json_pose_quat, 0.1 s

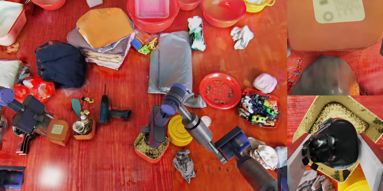R 353 -52 178, -1 20 -98, 100 -2 -1, 41. L 457 455 89, -12 -41 -91, -96 29 0, 90. Camera -20 -24 1284, 47 0 -88, -3 -100 -1
{"right": {"position": [0.353, -0.052, 0.178], "rotation": [0.077, -0.710, -0.697, -0.069], "gripper": 0.041}, "left": {"position": [0.457, 0.455, 0.089], "rotation": [0.174, 0.580, -0.785, 0.130], "gripper": 0.090}}

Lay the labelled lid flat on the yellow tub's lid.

{"right": {"position": [0.350, -0.060, 0.178], "rotation": [0.079, -0.712, -0.694, -0.069], "gripper": 0.020}, "left": {"position": [0.456, 0.450, 0.089], "rotation": [0.173, 0.579, -0.786, 0.130]}}
